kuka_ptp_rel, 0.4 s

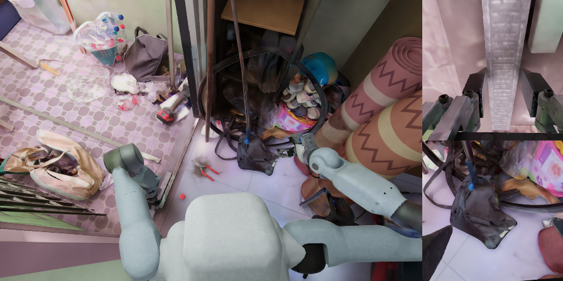R joints -46 -7 -11 125 96 -30 18, 420 -345 441, 54 12 -83, 27 -96 3, 101. L joints -14 -70 144 -75 -135 22 1, 235 366 77, -32 15 -93, -41 -91 0, 32. Camera 25 22 1514, 39 -1 -92, -8 -100 -2

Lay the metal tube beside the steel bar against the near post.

L: PTP_REL {A1 0.38, A2 -0.14, A3 -0.08, A4 -0.39, A5 -0.84, A6 -0.11, A7 -0.66}
L: GRIP(0.0)
